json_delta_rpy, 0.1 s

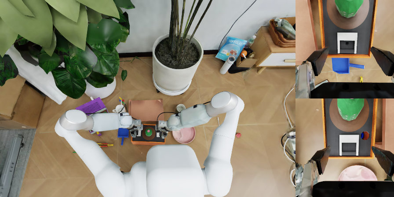R 336 -32 223, 3 27 -96, 100 -10 1, 80. L 351 155 225, -2 -19 -98, -100 9 0, 79. Camera 44 59 1506, 41 0 -91, -5 -100 -2

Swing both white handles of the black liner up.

{"right": {"position": {"x": 1.2, "y": 3.0, "z": -12.8}, "rotation": {"roll": 0.0, "pitch": -0.2, "yaw": 0.0}}, "left": {"position": {"x": 1.3, "y": -2.5, "z": -11.0}, "rotation": {"roll": -0.1, "pitch": -0.1, "yaw": 0.1}}}
